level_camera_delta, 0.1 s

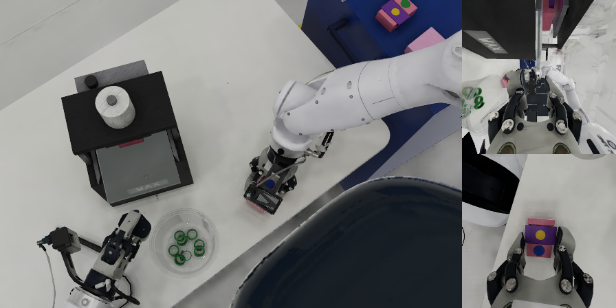R 71 1027 250, -26 86 -43, -85 1 52, 56. L -170 875 168, 42 0 91, -1 -100 1, 31. Camera 1052, 0 95 31, 100 0 0

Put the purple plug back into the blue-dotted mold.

R500500500500500500487 L500498502501500500501
